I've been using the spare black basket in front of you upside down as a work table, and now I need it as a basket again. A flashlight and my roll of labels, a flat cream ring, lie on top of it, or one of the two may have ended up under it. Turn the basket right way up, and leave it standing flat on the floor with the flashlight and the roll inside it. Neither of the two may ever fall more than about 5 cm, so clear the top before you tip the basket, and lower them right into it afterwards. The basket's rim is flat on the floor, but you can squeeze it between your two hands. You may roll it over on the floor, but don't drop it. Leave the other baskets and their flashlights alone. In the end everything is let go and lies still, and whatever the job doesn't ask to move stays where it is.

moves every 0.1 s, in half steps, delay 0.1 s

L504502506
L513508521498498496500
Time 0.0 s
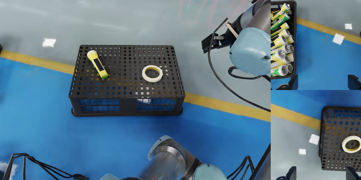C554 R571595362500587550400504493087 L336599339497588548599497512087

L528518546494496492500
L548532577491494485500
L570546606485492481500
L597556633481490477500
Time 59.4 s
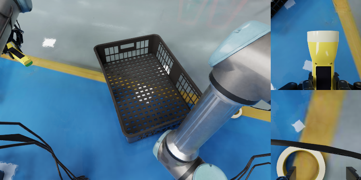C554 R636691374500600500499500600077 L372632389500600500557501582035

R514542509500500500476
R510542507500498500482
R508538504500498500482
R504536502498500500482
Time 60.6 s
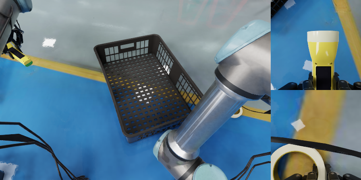C554 R638698375501600500499500600016 L372632389500600500557501582035

R498504500500500502485
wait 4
R498472498
R500442498
R498396500
R500356502
R484336505
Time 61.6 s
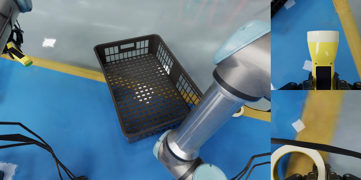C554 R637693375500600500499500600016 L372632389500600500557501582035

R466326506
R435332513
R441374511
R423382514
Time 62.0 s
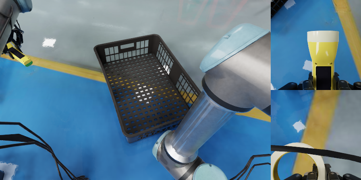C554 R633671376500600500499500600016 L372632389500600500557501582035

R407386515
R389382518
R383382520
R385388518
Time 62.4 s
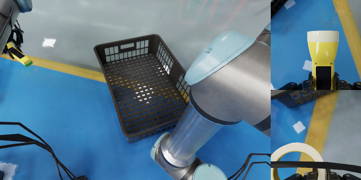C554 R621658378500600500499500600016 L372632389500600500557501582035

R413416513
R441444509
R468466506
R484482503
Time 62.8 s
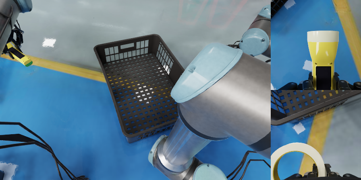C554 R611648379500600500499500600016 L372632389500600500557501582035

R494492502
hold
R504500500
R506502500
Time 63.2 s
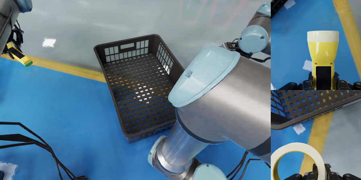C554 R610647380500600500499500600016 L372632389500600500557501582035

R506502500
R508504500
R508504500
R508504500
R508504500
R506504500
R506504500
R504504500
hold
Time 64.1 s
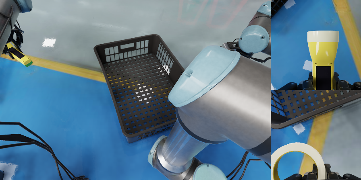C554 R610647380500600500499500600016 L372632389500600500557501582035

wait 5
L515502513500504500490
L560508545500516500490
L629518591500534500490
L715532638500554500490
L692528620500548500490
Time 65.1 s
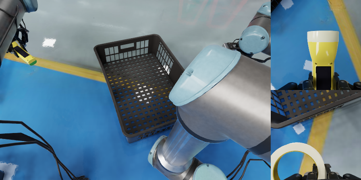C554 R611647380500600500499500600016 L379633394500600499562501578035

L763538638500562500490
L705530601500548500490
L780540611500562500490
L720532580500548500490
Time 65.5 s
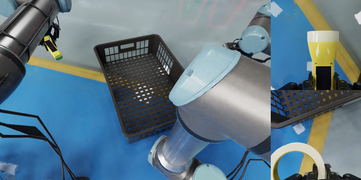C554 R611647380500600500499500600016 L409638411500600499580501560035

L798542584500564500490
L733534558500550500490
L804544552500562500490
L736534535500548500490
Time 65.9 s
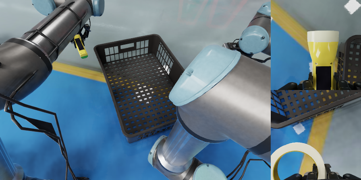C554 R610647380500600500499500600016 L441642420499600499592501540035

L791542522500558498490
L722532510500544498490
L755538496502550498490
L751538483502548500490
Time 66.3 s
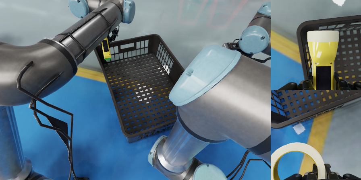C554 R610647380500600500499500600016 L468646423500600499598500522035

L699530485502538500490
L661524483500530500490
L601516487500520500490
L560510493500512500490
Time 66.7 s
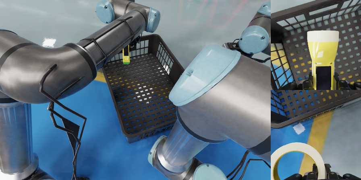C554 R610647380500600500499500600016 L493650421500600500600500505035

L532506496500506500490
L518504499
L508502500
L506500500
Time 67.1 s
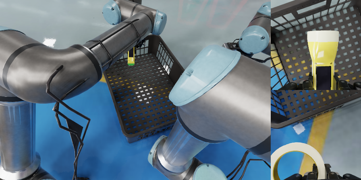C554 R610647380500600500499500600016 L499651420500600500600500501035

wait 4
L502524504
L506580508
L505652510
L502716504
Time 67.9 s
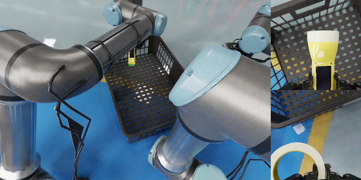C554 R610647380500600500499500600016 L499656421500600500600500501035

L498740498
L494712492
L493652490
L495594490
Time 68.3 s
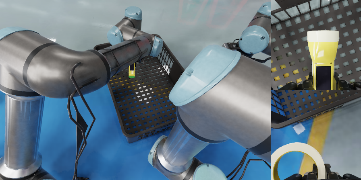C554 R610647380500600500499500600016 L499682421500600500600500501035

L496550494
L496526496
L498512498
L498506498
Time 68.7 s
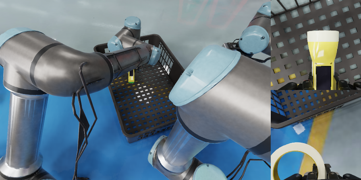C554 R610647380500600500499500600016 L499688421500600500600500501035

L498504498
L498504498
hold
hold
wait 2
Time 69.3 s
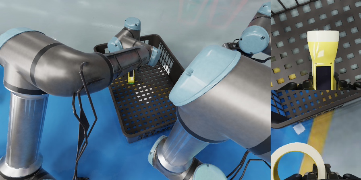C554 R610647380500600500499500600016 L499688420500600500600500501035

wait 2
L500510500
L500522500
L500534500
L500534500
L500532500
L500528500
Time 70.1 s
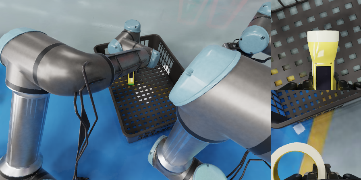C554 R610647380500600500499500600016 L499692420500600500600500501035

L500520500500502500535
L500512500500502500535
L500506500500502500535
L500502500500502500535
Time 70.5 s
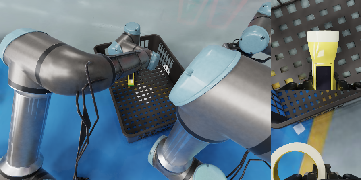C554 R610647380500600500499500600016 L499694420500600500600500501043

L500502500500500500527
L500502500500500500511
hold
hold
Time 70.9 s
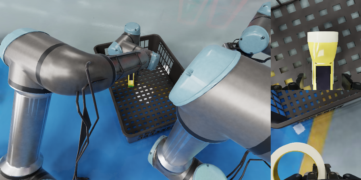C554 R610647380500600500499500600016 L499695420500600500600500500070

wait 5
L500468500
L500436500
L500388500500500500518
L500348502500500500518
L496324502500500500518
L496358500500500500517
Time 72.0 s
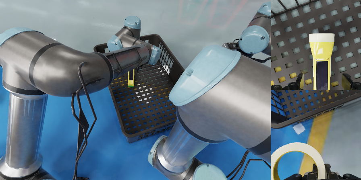C554 R610647380500600500499500600016 L499684420499600499600501500077

L494350500
L474348499
L454338500
L422336498
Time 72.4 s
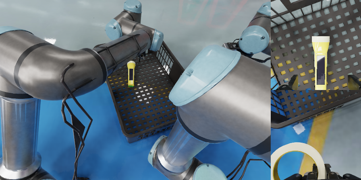C554 R610647380500600500499500600016 L497664420499600499600501501087

L432374498
L412380495
L398384495
L380378494
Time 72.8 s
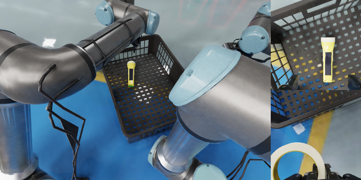C554 R610647380500600500499500600016 L488648420499600499600501501087

L366370493
L394398494
L390396494
L396400494
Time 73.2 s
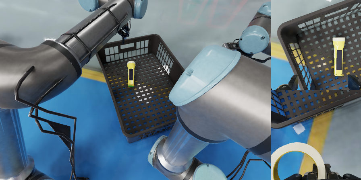C554 R610647380500600500499500600016 L474635419499600499600501501087

L392398494
L416420496
L442442497
L466464498
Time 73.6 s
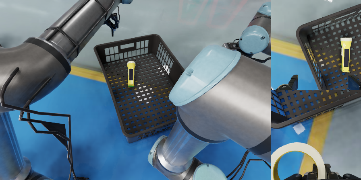C554 R610647380500600500499500600016 L463625419499600499600501501087

L482480499
L490488499
L494492500
L496492500
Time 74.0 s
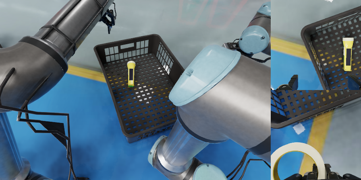C554 R610647380500600500499500600016 L461623419499600499600501501087

L498492500
L498494500
L500494500
L500496500
L500496500
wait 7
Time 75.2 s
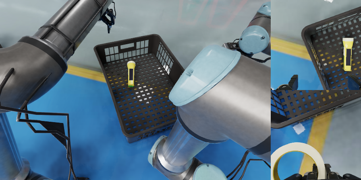C554 R610647380500600500499500600016 L460622419500600500600500501087

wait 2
R480502507500496500490
R427504520500484500490
R350510534500468500490
R268518540500452500490
R296516531500458500490
R249520519500448500490
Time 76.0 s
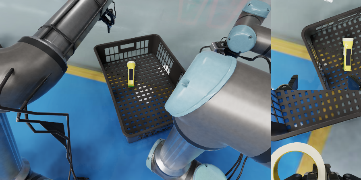C554 R592649384500600500485500599016 L460622419500600500600500500087

R222522497500442500490
R274518492500454500490
R261518473500450500490
R280518460500454500490
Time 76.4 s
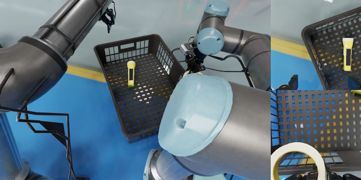C554 R566651385500600500467500594016 L460622419500600500600500500087

R314514460500460500490
R366510467500472500490
R417506478500482500490
R457504486500492500490
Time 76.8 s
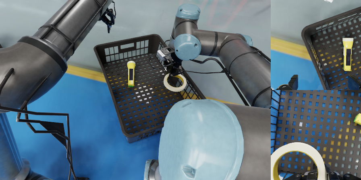C554 R543652381500600500452500588016 L460622419500600500600500500087

R480502493
R490502495
R496502498
hold
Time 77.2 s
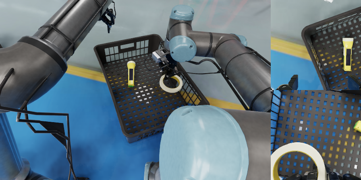C554 R539653380500600500450500586016 L460622419500600500600500500087

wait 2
R500518502
R499562510
R501622514
R501678512
R500712504
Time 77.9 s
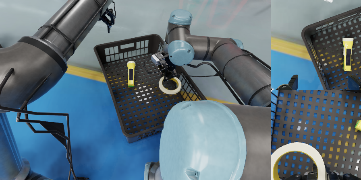C554 R539662381500600500450500586016 L460622419500600500600500500087

R498712492
R499676484
R499622484
R499574488
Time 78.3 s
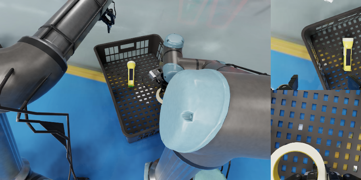C554 R539685380500600500450500586016 L460622419500600500600500500087

R500540492
R500520496
R500510498
R500504500
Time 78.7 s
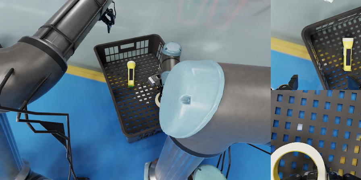C554 R539690379500600500450500586016 L460622419500600500600500500087

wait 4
R500512500
R500524500
R500536500500498500490
R500538498
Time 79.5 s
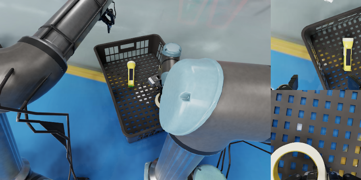C554 R539692380500600500450500586016 L460622419500600500600500500087

R500534498
R500530498
R500520498500498500538
R500514500500500500538
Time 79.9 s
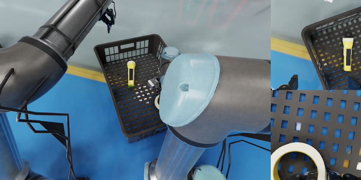C554 R539696379500600500449500586016 L460622419500600500600500500087

R500508500500500500538
R500504500500500500538
R500502498500500500531
R500502498500500500516
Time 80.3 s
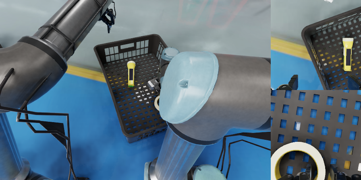C554 R539696380500600500449500586052 L460622419500600500600500500087

hold
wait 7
R500470500
R500440500
R500396502500500500535
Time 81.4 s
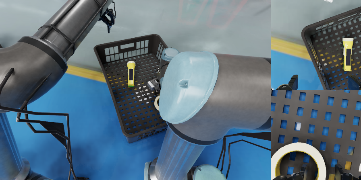C554 R539696379500600499449500586054 L460622419500600500600500500087

R502362504500500500535
R502338502500500500535
R502324502500500500535
R514318501500500498524
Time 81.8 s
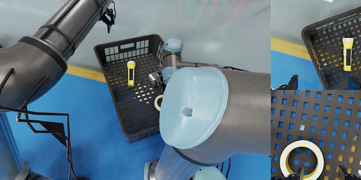C554 R539679379500600499449501586079 L460622419500600500600500500087

R514360501502500498509
R526360499
R550366499
R574362500
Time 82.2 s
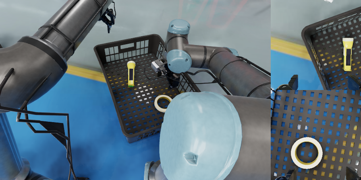C554 R541661379500600500449501586088 L460622419500600500600500500087

R600362499
R616364498
R618376498
R614386498
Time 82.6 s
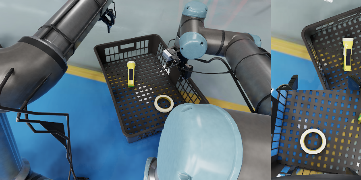C554 R553645379500600500449500586088 L460622419500600500600500500087

R586416499
R558444499
R532466500
R516482499
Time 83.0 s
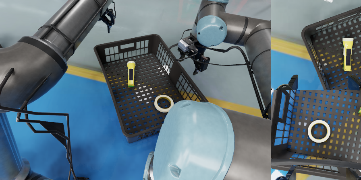C554 R562637379500600500449500586088 L460622419500600500600500500087

R508488500
R504492500
R502494500
R502496500
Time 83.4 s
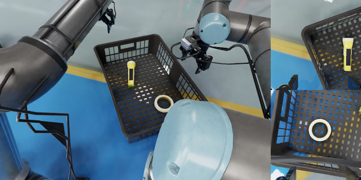C554 R563635379500600500449500586088 L460622419500600500600500500087

R502496500
R502496500
hold
hold
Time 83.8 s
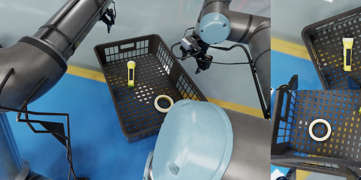C554 R564635379500600500449500586088 L460622419500600500600500500087

hold
hold
hold
hold
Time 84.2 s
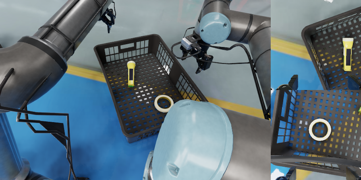C554 R564635379501600500449500586088 L460622419500600500600500500087

hold
hold
hold
hold
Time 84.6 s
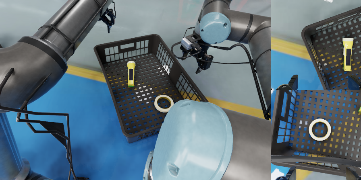C554 R564635379501600500449500586088 L460622419500600500600500500087

done
